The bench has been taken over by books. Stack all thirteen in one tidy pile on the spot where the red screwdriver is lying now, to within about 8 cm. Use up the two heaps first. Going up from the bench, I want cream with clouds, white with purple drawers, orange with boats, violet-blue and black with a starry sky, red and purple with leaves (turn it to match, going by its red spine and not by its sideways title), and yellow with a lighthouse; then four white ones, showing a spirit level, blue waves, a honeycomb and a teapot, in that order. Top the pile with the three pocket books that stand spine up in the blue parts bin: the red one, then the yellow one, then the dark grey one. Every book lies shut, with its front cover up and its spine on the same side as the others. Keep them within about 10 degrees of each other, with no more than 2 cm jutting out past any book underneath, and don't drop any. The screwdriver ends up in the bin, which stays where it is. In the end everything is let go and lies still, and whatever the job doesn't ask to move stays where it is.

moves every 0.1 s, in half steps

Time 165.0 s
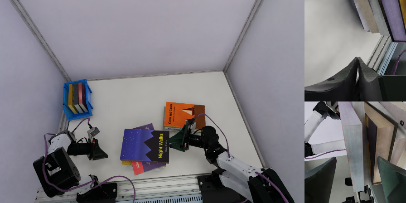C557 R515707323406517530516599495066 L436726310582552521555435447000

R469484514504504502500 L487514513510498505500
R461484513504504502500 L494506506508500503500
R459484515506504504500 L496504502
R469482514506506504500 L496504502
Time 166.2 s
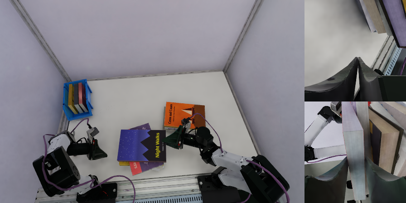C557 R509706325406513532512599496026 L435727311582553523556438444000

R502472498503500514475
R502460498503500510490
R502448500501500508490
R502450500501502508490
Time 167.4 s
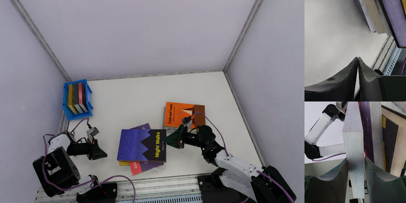C557 R510700324406514531512599494024 L435727311582553523556438444000

R497430508507502513490
R499432510509502513490
R499438510509502513490
R499442510509502513490
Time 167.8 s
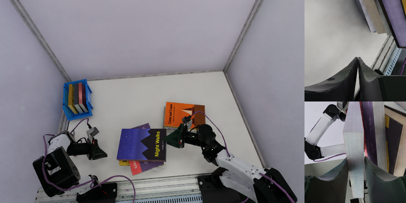C557 R509699324406515531513599493024 L435727311582553523556438444000

R499442508511502513490
R499442508511502513490
R499442508511502513490
R498446506509500513490
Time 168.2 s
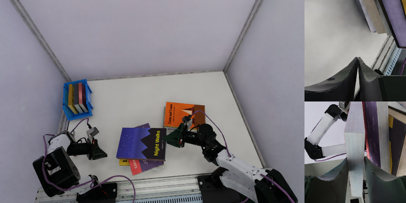C557 R509697324406514531512599493024 L435727311582553523556438444000

R498456506509500513490
R498462502509500511490
R498470500509498509490
R498472500509498509490
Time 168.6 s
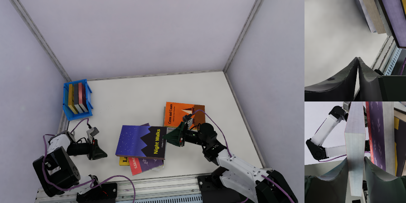C557 R509694325406512532510599493024 L435727311582553523556438444000

R498476500510498507490
R498484498508498505490
R498494498
hold
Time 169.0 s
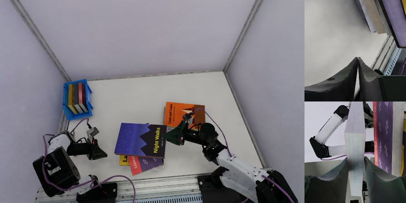C557 R509691325406507532507600497024 L435727311582553523556438444000

R500504498
R500506498
R500506500
R500506500
R502506502
R500506500
R500506500
R500506500
R502506502
R521482512498500494490
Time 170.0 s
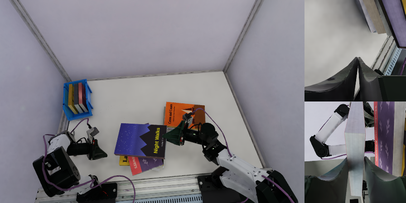C557 R509691325405507532507600497024 L435727311582553523556438444000

R541456519499500490490
R560446532497500488490
R566448535497496488490
R566474529489490485490
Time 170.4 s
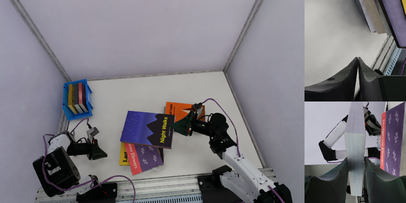C557 R519678334408507538509600504024 L435727311582553523556438444000

R541512509481486485490
R541528509475486484490
R543530515473486486490
R556520526473486488490
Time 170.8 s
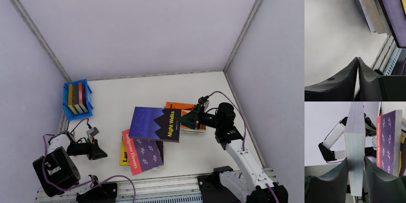C557 R527676340408513538515599502024 L435727311582553523556438444000

R545518519476490492490
R543524517476490494490
R541530513474486496490
R549528520470484500490
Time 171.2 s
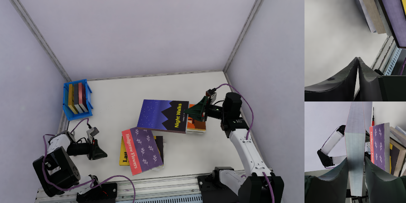C557 R536675350411518541521598502024 L435727311582553523556438444000

R539524511472484502490
R539532509474486504490
R536534503471482508490
R539534509471480512490
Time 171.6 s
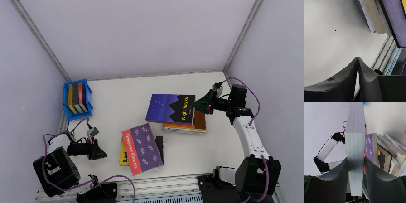C557 R546677360413524544527596500024 L435727311582553523556438444000

R528526496471480514490
R529530492473482516490
R525532488474480520490
R528534498474480522490
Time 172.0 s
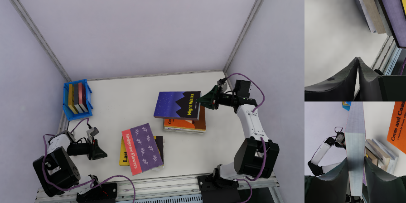C557 R554683369415530544533594500024 L435727311582553523556438444000

R517528487472480526490
R517530483474480526490
R514530479476480528490
R513530483476480530490
